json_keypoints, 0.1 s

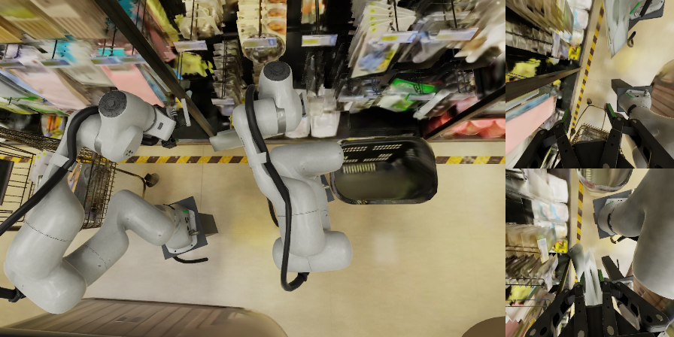R 162 -231 687, -3 12 -99, -99 12 4, 31. L 246 102 748, 12 -7 -99, -99 0 -12, 76. Camera -191 -152 1687, 22 3 -98, -32 -94 -10
{"right": {"points": [165.9, -244.8, 806.3, 187.7, -233.6, 686.0, 136.8, -227.6, 688.3]}, "left": {"points": [232.1, 111.1, 866.8, 198.7, 102.0, 742.3, 293.9, 102.4, 753.6]}}

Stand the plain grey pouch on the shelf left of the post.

{"right": {"points": [176.6, -212.7, 798.0, 183.6, -199.2, 678.5, 163.8, -196.9, 679.3]}, "left": {"points": [230.9, 121.3, 869.8, 189.3, 107.3, 748.2, 285.0, 103.3, 753.8]}}
